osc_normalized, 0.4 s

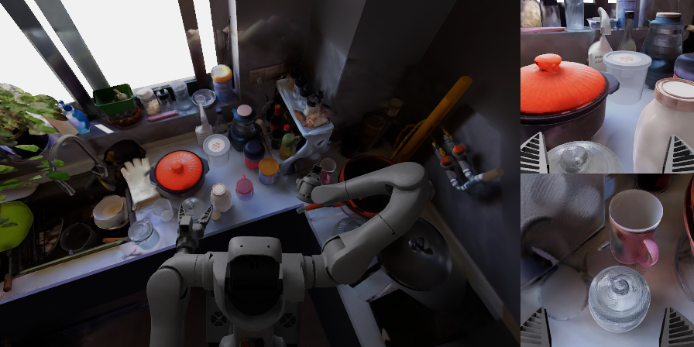R 457 -255 140, 49 -21 -85, -40 -91 -1, 113. L 337 259 155, 92 -1 -39, 0 -100 1, 119. Camera -156 4 1301, 50 -2 -86, 0 -100 2

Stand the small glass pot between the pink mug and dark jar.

[-0.026, -0.050, -0.015, -0.006, 0.003, -0.055, -0.89, 0.000, 0.000, 0.000, 0.000, 0.000, 0.000, -0.99]
